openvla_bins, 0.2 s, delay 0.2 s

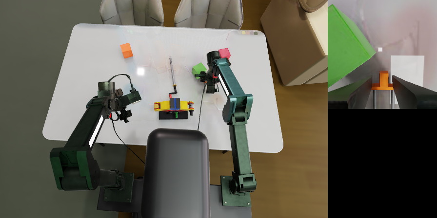R 258 -174 1055, 2 13 99, 100 5 -3, 32. L -182 -22 857, 21 -4 98, -40 -92 5, 60. Camera 949, -1 -34 -94

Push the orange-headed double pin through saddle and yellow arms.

128 128 128 127 127 128 0 128 128 128 128 128 128 158
